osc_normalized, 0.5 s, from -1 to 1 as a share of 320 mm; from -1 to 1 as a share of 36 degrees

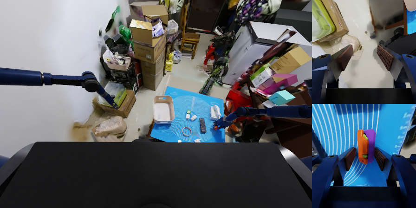R 355 -586 20, 1 1 -100, -31 -95 -1, 42. L 448 338 244, 3 -9 -100, -61 -79 5, 54. Base. Camera 22 1 947, 54 0 -84, 0 -100 1

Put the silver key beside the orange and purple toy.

[-0.011, 0.007, 0.065, 0.004, 0.009, 0.000, -0.24, 0.000, 0.000, 0.000, 0.000, 0.000, 0.000, -0.47, 0.000, 0.000, 0.000]
